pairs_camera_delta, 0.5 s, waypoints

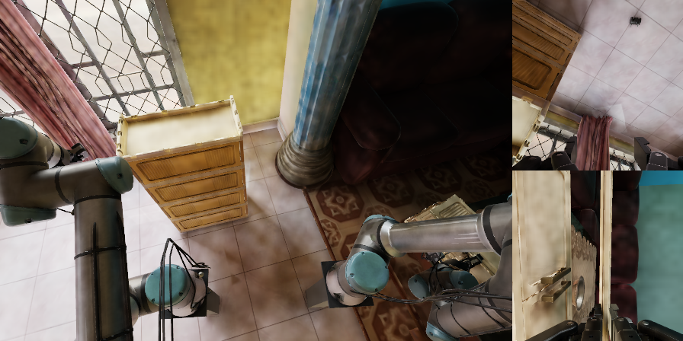R 844 335 947, 93 -22 31, 12 -59 -80, 10. L -544 -6 721, -35 17 92, -71 60 -38, 64. Camera 1628, 0 -54 -84

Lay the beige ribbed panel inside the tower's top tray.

R: position x=-111 y=-166 z=+19 rotation rx=-0.6 ry=+3.8 rz=+8.5 grip=-9 | L: position x=+0 y=+0 z=+0 grip=+1
